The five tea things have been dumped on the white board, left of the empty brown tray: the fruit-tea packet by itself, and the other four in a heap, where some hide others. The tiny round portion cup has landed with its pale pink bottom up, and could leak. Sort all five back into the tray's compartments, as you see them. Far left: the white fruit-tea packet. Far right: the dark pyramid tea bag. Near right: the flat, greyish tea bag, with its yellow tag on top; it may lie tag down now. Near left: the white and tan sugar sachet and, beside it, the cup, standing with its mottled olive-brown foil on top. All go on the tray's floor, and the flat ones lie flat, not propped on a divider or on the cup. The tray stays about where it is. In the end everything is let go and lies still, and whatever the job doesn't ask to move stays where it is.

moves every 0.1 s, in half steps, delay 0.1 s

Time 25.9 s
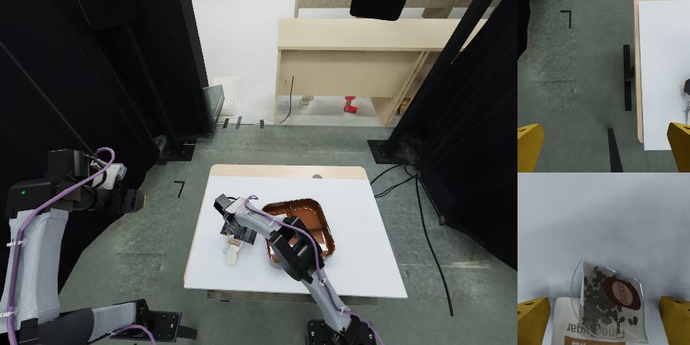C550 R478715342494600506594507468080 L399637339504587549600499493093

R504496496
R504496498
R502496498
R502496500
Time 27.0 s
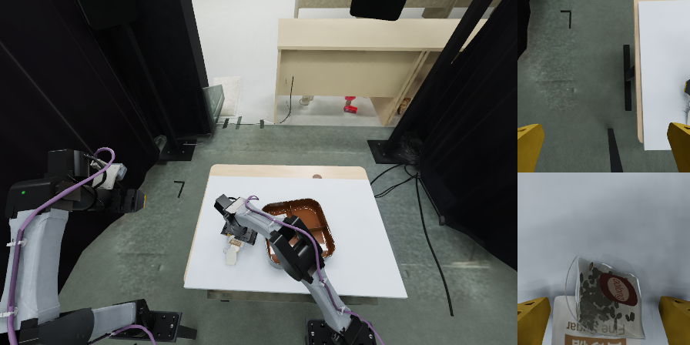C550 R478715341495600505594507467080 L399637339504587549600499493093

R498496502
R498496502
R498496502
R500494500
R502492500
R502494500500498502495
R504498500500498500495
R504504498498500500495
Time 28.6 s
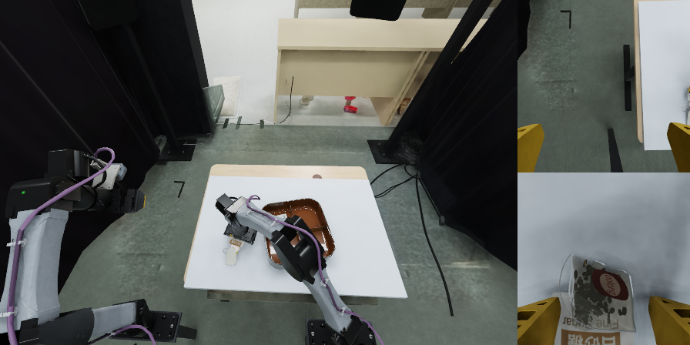C550 R479714341495600505594506467063 L399637339504587549600499493093

R494498504502498502495
R494498504502498502495
R494498504502498502495
R494498504502500502495
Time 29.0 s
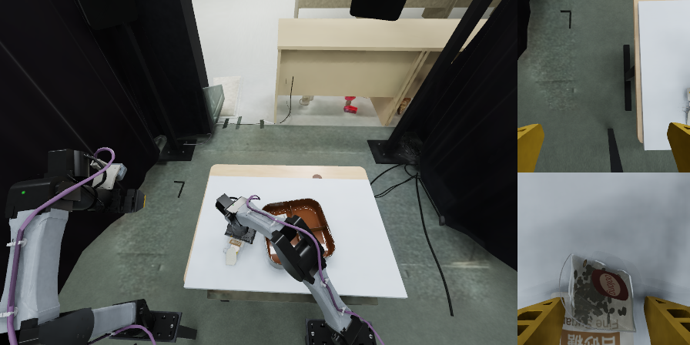C550 R479714341495600505594506467056 L399637339504587549600499493093

R494498504502500502495
R494498504502500502495
R494498504502500502495
R494498504502500502495
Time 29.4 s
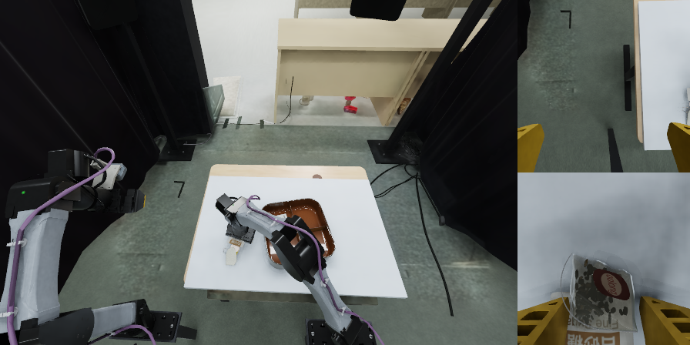C550 R479714341495600505594506467049 L399637339504587549600499493093

R494498504502500502495
R496498502502500502495
R496498502500500500495
R496498502500500500495
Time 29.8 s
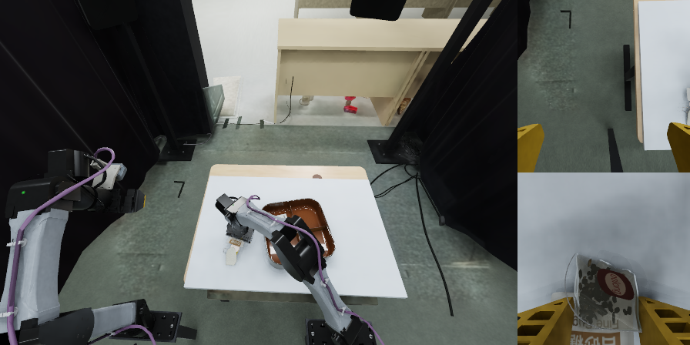C550 R479714341494600505594507467042 L399637339504587549600499493093

R498498500500500500495
R502504496498500498495
R504506496498500498495
R504484496498500498508
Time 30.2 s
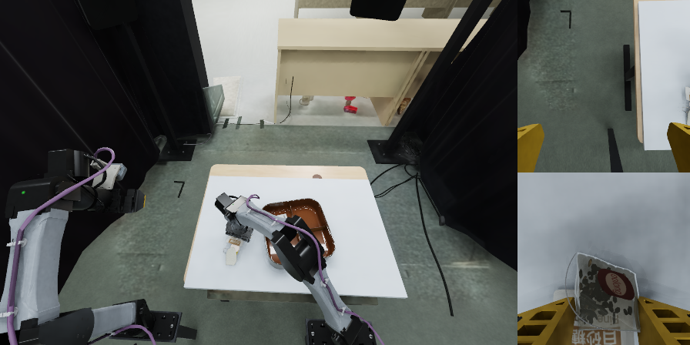C550 R478713342493600506594508467041 L399637339504587549600499493093

R504464496
R504424496
R507392491
R511410487
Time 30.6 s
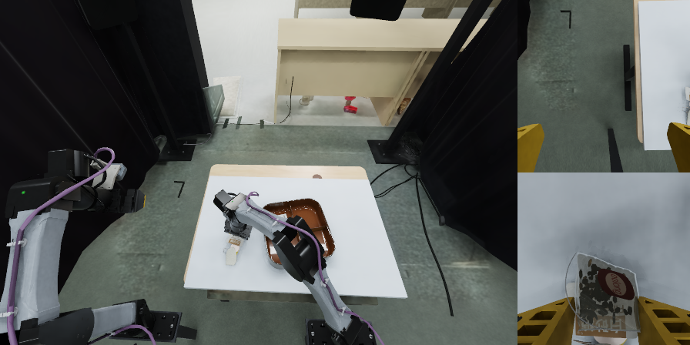C550 R477708344492599507594510467041 L399637339504587549600499493093

R518442480496500494500
R522478476491500493500
R520498480491500493500
R515498485494500495500
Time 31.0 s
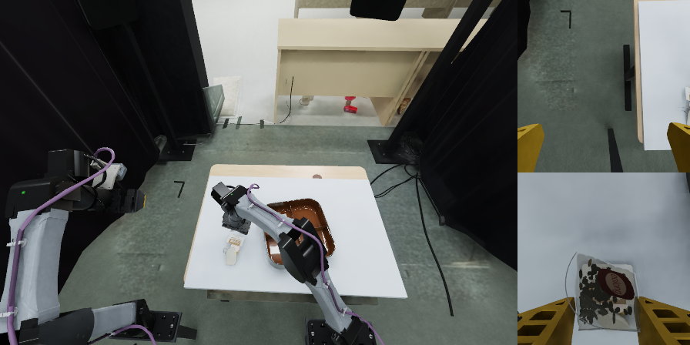C550 R477699344492599508594511467041 L399637339504587549600499493093

R513498487496500494500
R509498489
R507498493
R504498496
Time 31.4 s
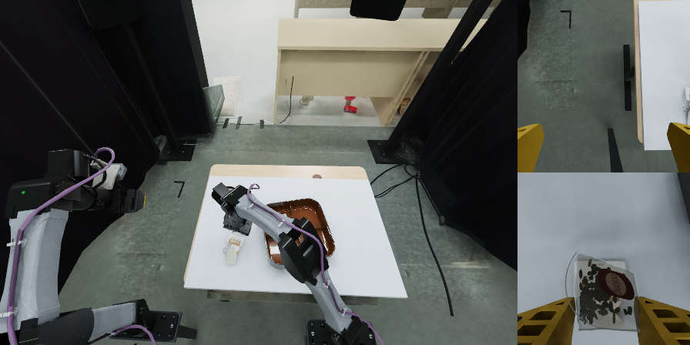C550 R478699342494600506594508467041 L399637339504587549600499493093

R502496498
hold
hold
hold
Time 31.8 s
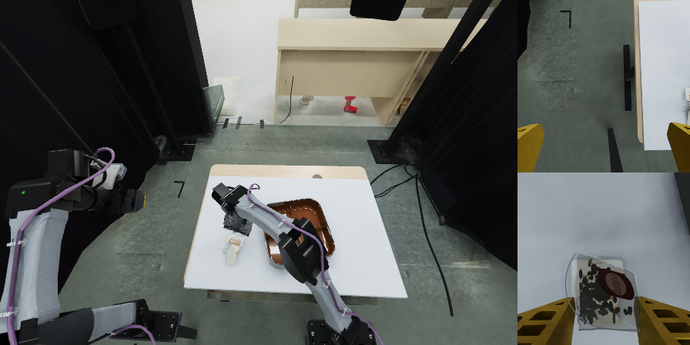C550 R479699342494600505594507467041 L399637339504587549600499493093

hold
hold
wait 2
R529488508500496500500
R555472513502490498500
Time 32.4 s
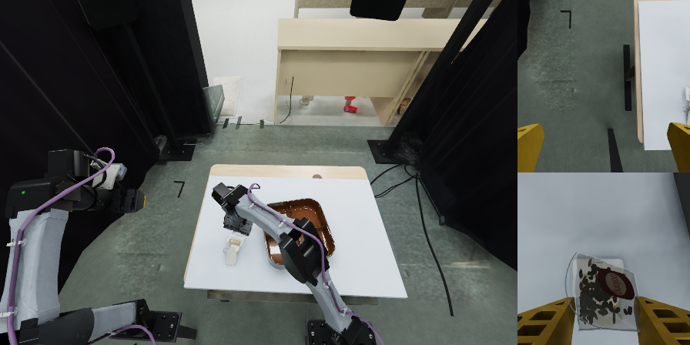C550 R479698342494600506594507467041 L399637339504587549600499493093

R598456524506482496500
R628448537510476495500
R650464540509468493500
R654484543511464491500
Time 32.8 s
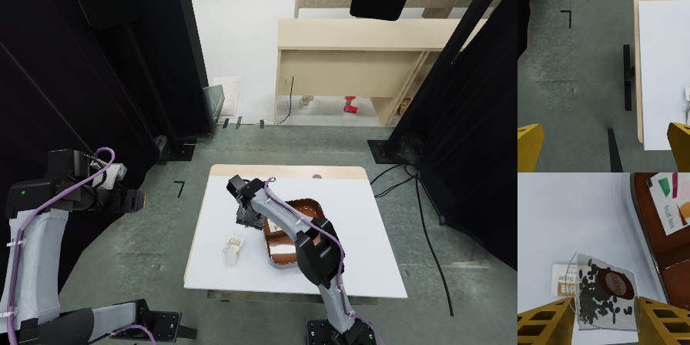C550 R494691345494600507596508473041 L399637339504587549600499493093

R652502543513458489500
R647510552515456489500
R644508560519454490500
R644504566521454492500
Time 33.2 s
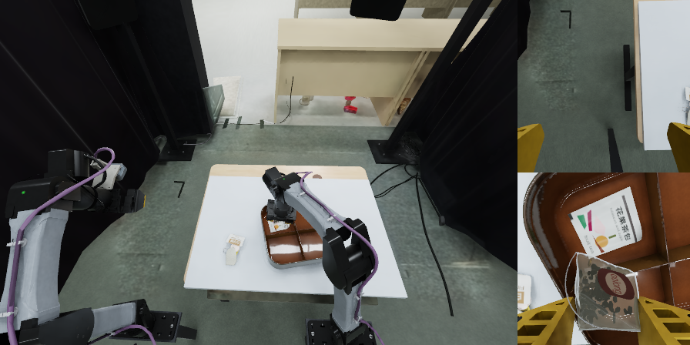C550 R520689348497600506599504486041 L399637339504587549600499493093

R640512562523456492500
R632522561521456490500
R584554549519464492500
R544580542516470495500
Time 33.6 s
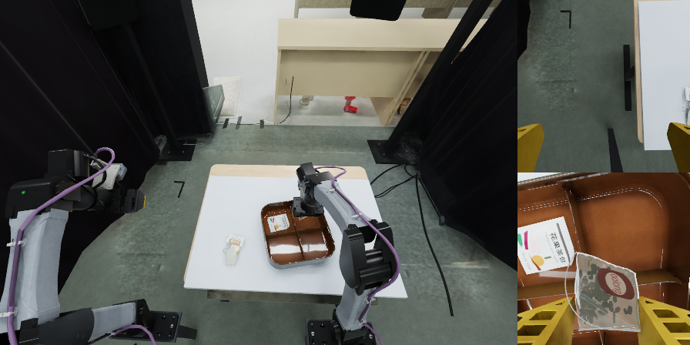C550 R544691353498599511600502501041 L399637339504587549600499493093

R511590533514478497500
R499588538514486499500
R497584540514492499500
R497584536510494499500
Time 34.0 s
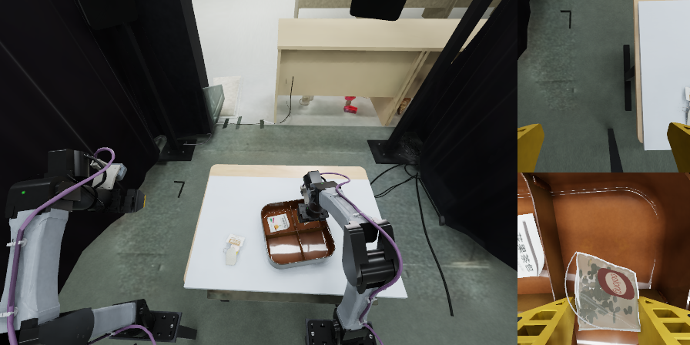C550 R548701353498599514600501510041 L399637339504587549600499493093

R497578530508496497500
R498570528506496498500
R498554526506498499500
R500544524
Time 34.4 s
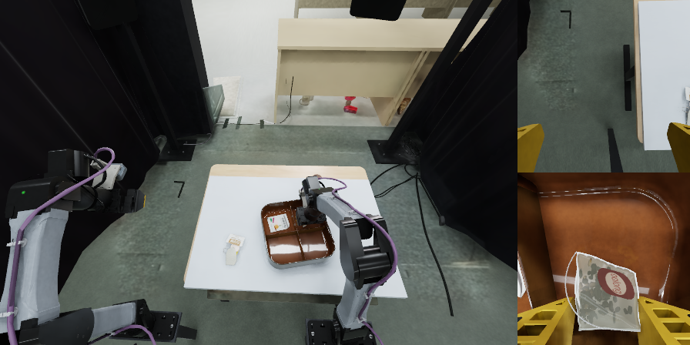C550 R548709355497599516599501511041 L399637339504587549600499493093

R500536520
R499536516
R501536514
R501536512
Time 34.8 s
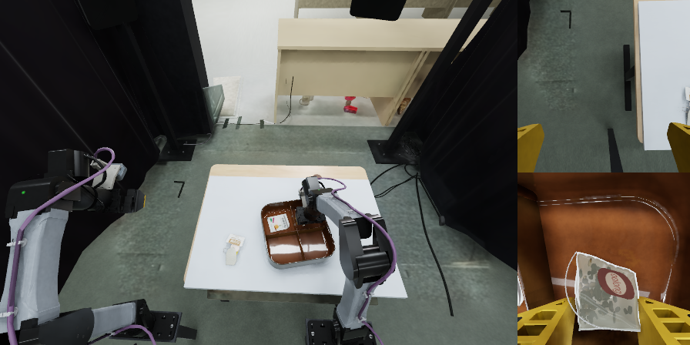C550 R547709356497598518599501511041 L399637339504587549600499493093

R501530510
R501518508
R501504508
R500500504
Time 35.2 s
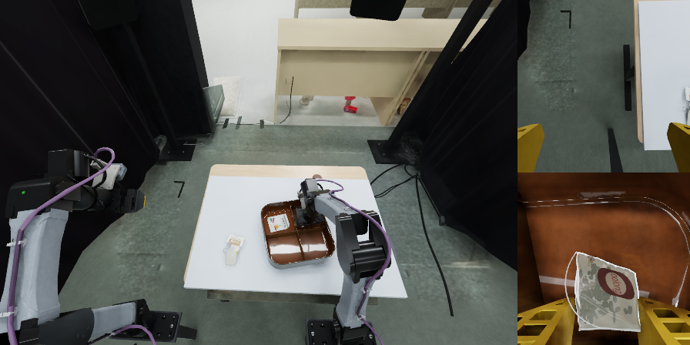C550 R547714357497599517599501511041 L399637339504587549600499493093

hold
hold
hold
hold
R502500498498500498514
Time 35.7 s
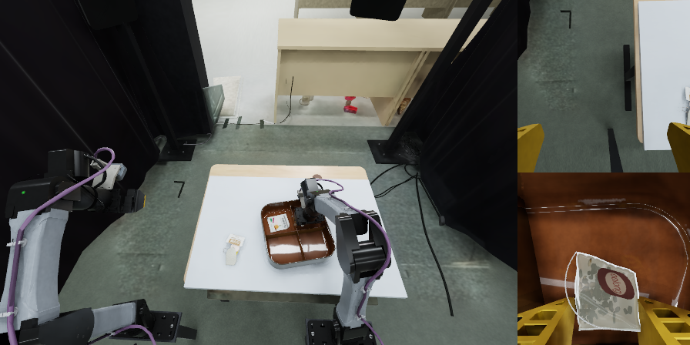C550 R547714358497598518599501512041 L399637339504587549600499493093

R502500498498500498508
hold
hold
hold
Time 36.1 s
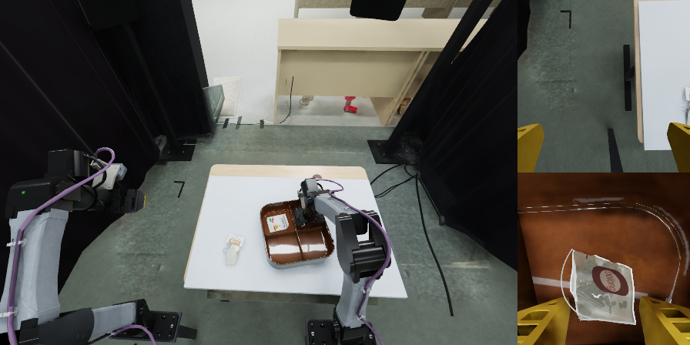C550 R548714358498598518599500512049 L399637339504587549600499493093

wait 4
R498466502
R498434502
R494394501
R492364497
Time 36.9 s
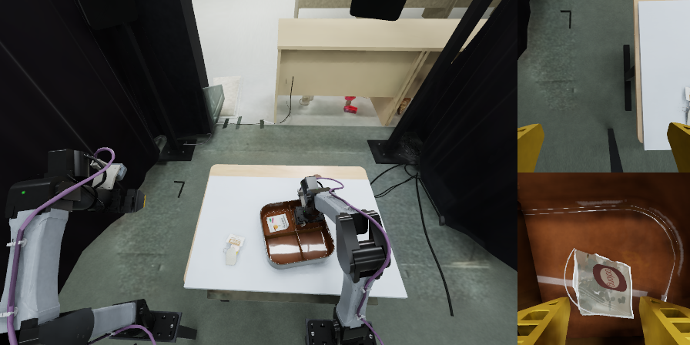C550 R548711358498599516599500512049 L399637339504587549600499493093

R452368478496510502508
R410384461492520503508
R371426443482528504513
R358458430476536502509
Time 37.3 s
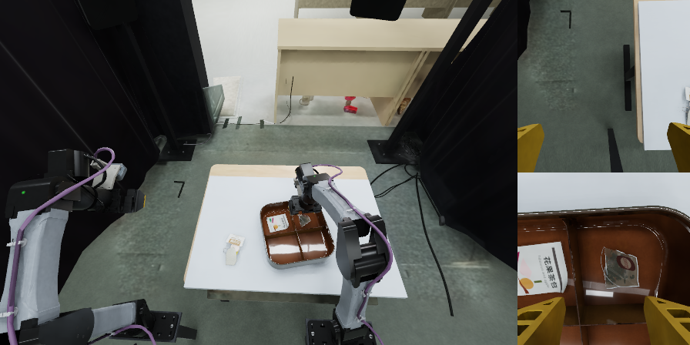C550 R538695359497599516599502510058 L399637339504587549600499493093

R364480433474546500514
R370498435472550498510
R372504437470552497514
R370500437470552499509
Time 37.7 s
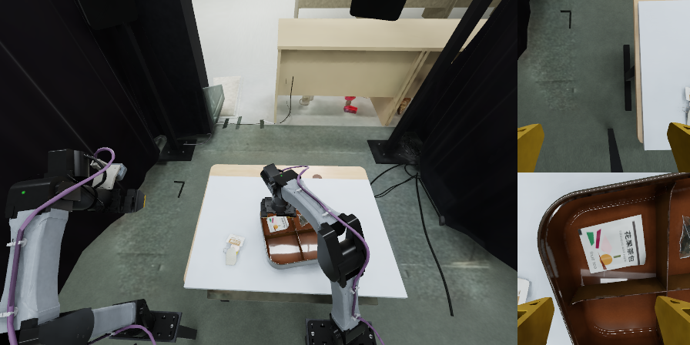C550 R513691352497600507600503497076 L399637339504587549600499493093

R366504437472552498514
R368512433472550498509
R380528432472544498505
R392540435474540498500
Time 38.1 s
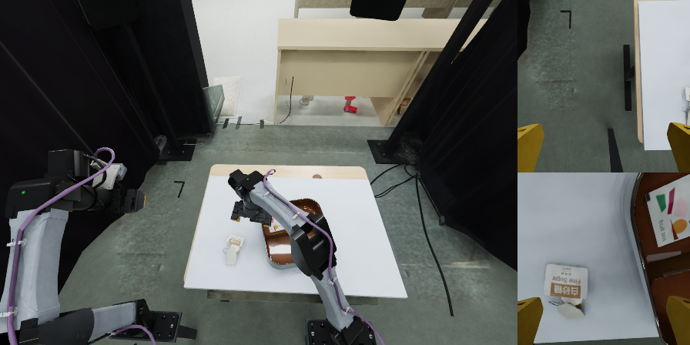C550 R489692346496600499598504479091 L399637339504587549600499493093

R423538446478534496500
R444532459482528496500
R473516470486520497500
R492504477490516497500
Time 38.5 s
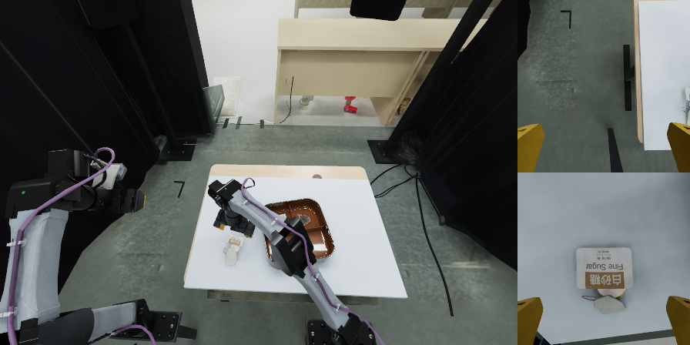C550 R474699340496600492595502468092 L399637339504587549600499493093

R502496480492512497500
R502496482492508497500
R502496482494506497500
R503496484494506497500
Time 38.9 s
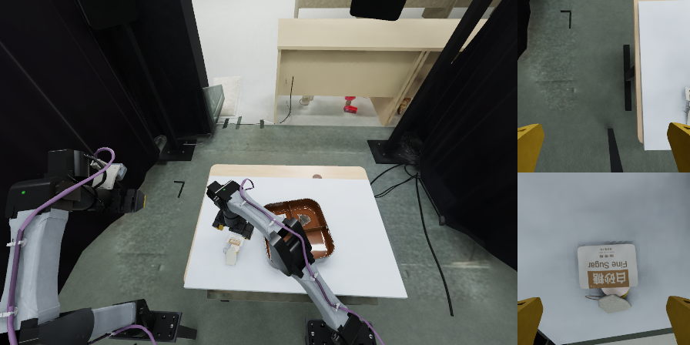C550 R474700340495599491593501464092 L399637339504587549600499493093

R501498486494504499500
R501498488
R499498492
R500498496
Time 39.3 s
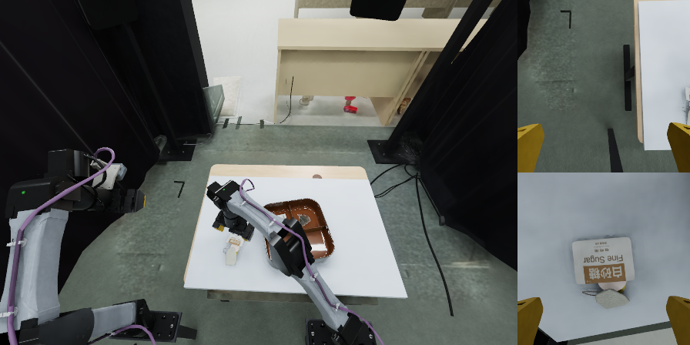C550 R474699338496599488593499462092 L399637339504587549600499493093

hold
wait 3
R500522502496494500500
R500544504492486503500
R500562504492486503500
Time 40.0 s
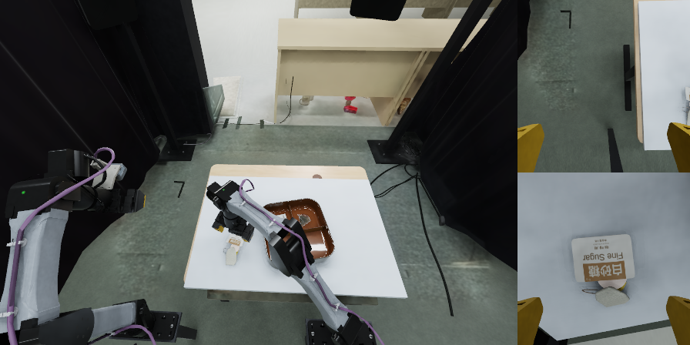C550 R474700337496599487593499463092 L399637339504587549600499493093

R501574506492486503500
R499570508496490502500
R495558514501492506500
R495546516502494506500
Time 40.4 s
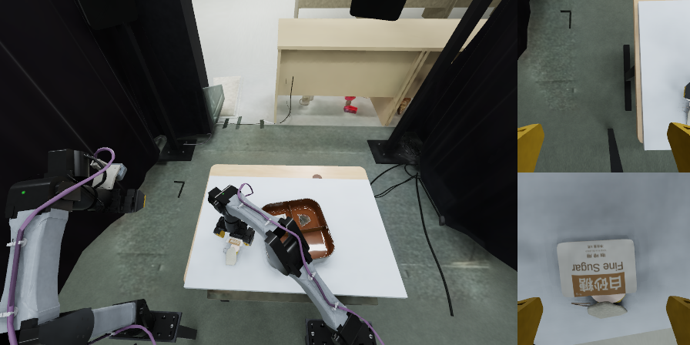C550 R474707335498598482594496467092 L399637339504587549600499493093

R496540518504496506500
R496538518504496506500
R497540516502496504500
R497534516
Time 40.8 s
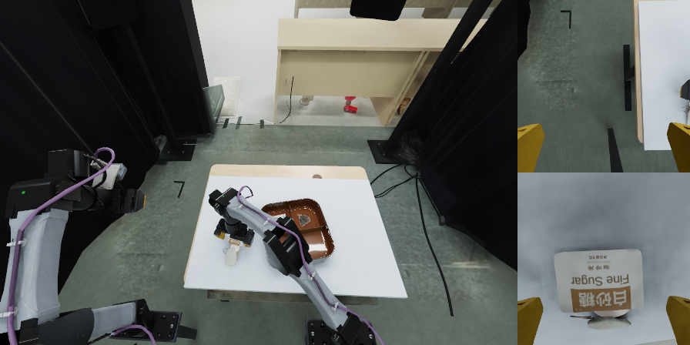C550 R474711336497598482594497467092 L399637339504587549600499493093

R497528514
R499524514
R499520514502496504500
R499520514502496504500
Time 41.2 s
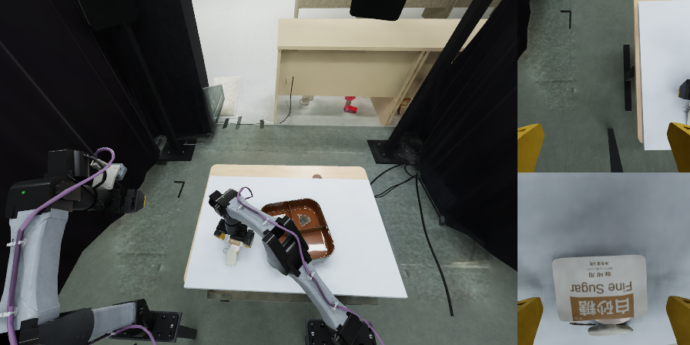C550 R474712336497598482595497468092 L399637339504587549600499493093

R499520514
R501518512
R505516510
R505508508
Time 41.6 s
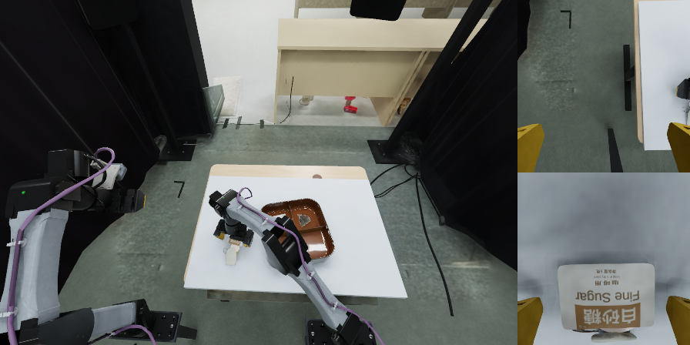C550 R473714337496598483595498469092 L399637339504587549600499493093

R502502504
hold
hold
hold
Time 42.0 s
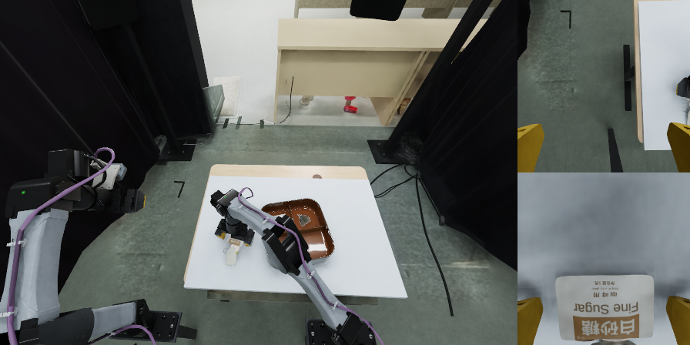C550 R474715338496598483595499469092 L399637339504587549600499493093

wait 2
R500498498500500500495
R500498498500500500495
R500498498500500500492
R498498498500500500492
R500496498500500500492
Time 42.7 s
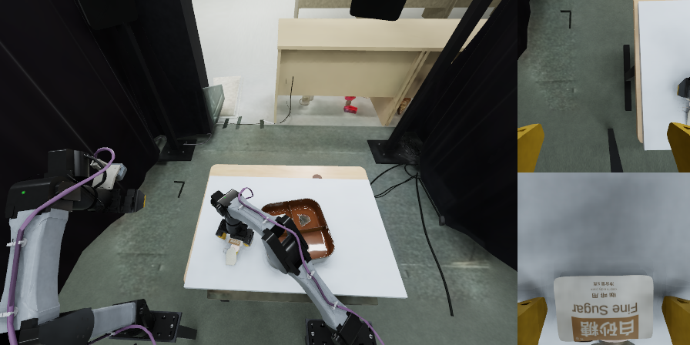C550 R474715338496598483595498469083 L399637339504587549600499493093

R500496500500500500492
R500498500500502500492
R500496500500502500492
R500498500500500500492
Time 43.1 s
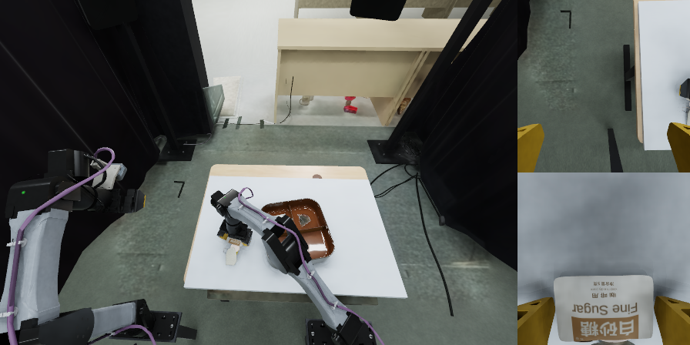C550 R474715338496598483595498469071 L399637339504587549600499493093

R500498500500500500492
R500498500500500500492
R500498500500500500495
R500498500500500500495
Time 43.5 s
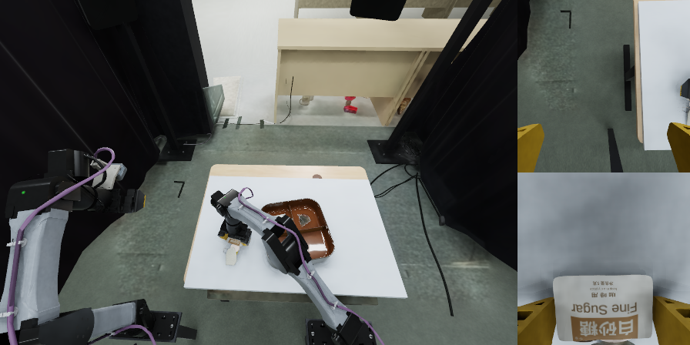C550 R474715338496598483595498469067 L399637339504587549600499493093

R500476500502500502506
R500456500
R500416500504500504500
R500376500506500505500
R500386500507500507500
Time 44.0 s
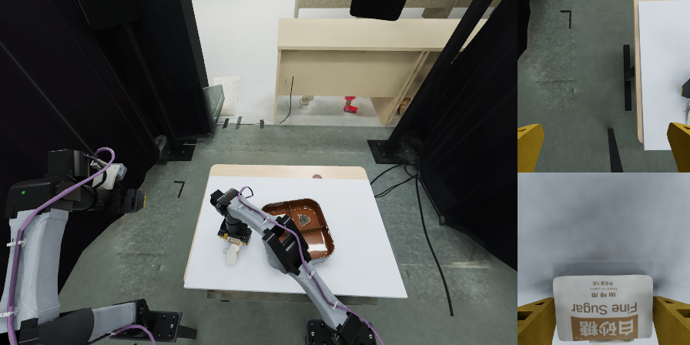C550 R474712338496598483595499469067 L399637339504587549600499493093

R504412496504500504500
R509440491
R505456494
R506462496
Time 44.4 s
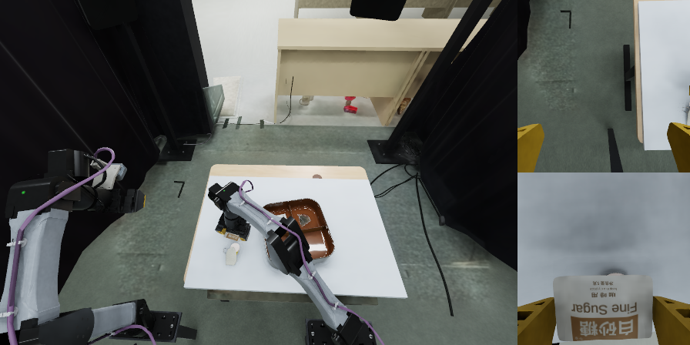C550 R473704338494599484595500469067 L399637339504587549600499493093

R504464498
R502466500
R498468502504500506500
R498476504504500504500
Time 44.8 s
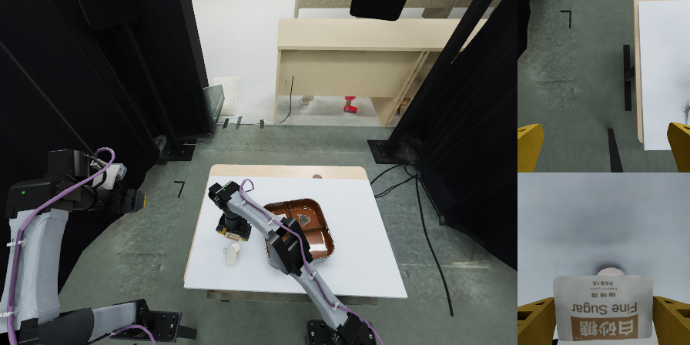C550 R474702337495599484595500469067 L399637339504587549600499493093

R498488504
hold
R502508498
R500508498
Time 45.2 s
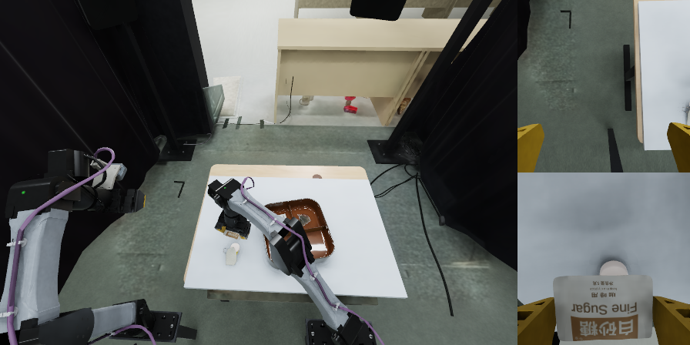C550 R474698338493599486595502469067 L399637339504587549600499493093

R500508500
R502508500
R502508500
R500508500
R500508500
R502508500
R502508500
R500508500
R500508500
R500508500
R502506500
R502506500
R528484498506494498500 L525518492498498500500
R554462493512488497500 L549536486494496501500
R596442492528474498500 L582560475492492501493
R621412508547464504500 L596566470492484501493
R642420520559456507500 L600570469494478501491
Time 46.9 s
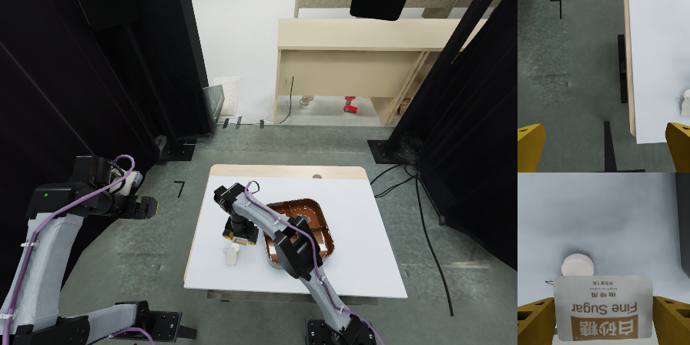C550 R485698331501598482597495476067 L410645336506590542599499489089

R645444532565450507500 L598570474496470502495
R643482532564448503500 L596574478496466502493
R635502535564448501500 L597574480498464502495
R588530543554458501500 L597578484496464500493
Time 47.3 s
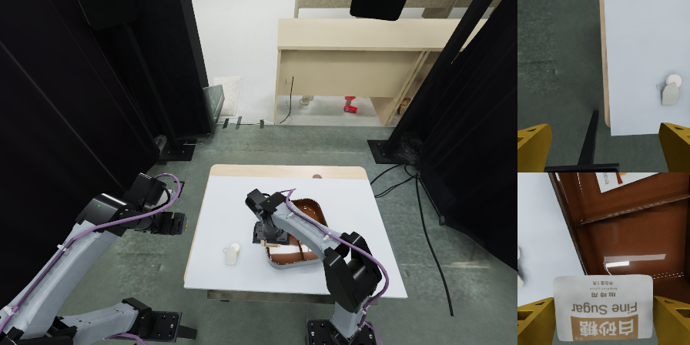C550 R512692326501600502600499495067 L430658329504593535600499491079

R547550552546468502500 L601586485494464501495
R503564562539476505500 L601592483494466501493
R489568561531484505500 L601594481496468500495
R485556563527492506500 L595604484498470500500
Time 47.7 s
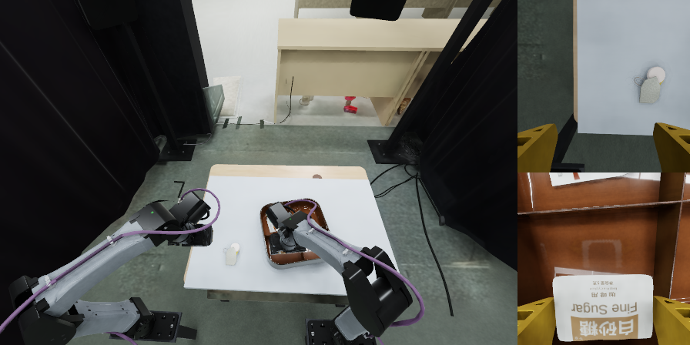C550 R523702325500599514600499509067 L449672323500596529600500500070

R487554561522496504500 L589612486498474502500
R492546551520498502500 L577614489500478502500
R494538543518498502500 L567612490502480500500
R495522537516500501500 L550588496504484500500
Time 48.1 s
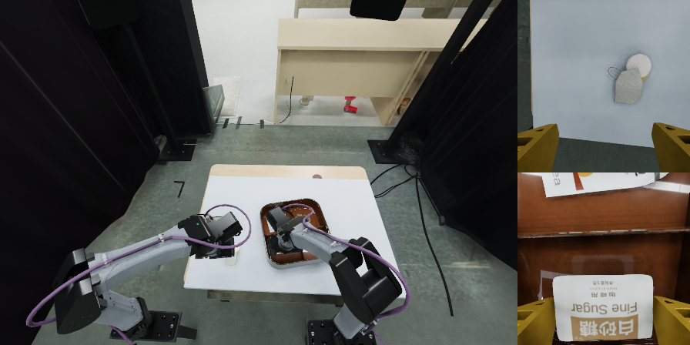C550 R522711329498598517599500512067 L464689319496597524600502507069

R497510534516500501500 L536570499506486499500
R499502530514500501500 L520540504506490499500
R500500528512500499500 L504524504506492503500
R502500524512500499500 L494514502504494506500
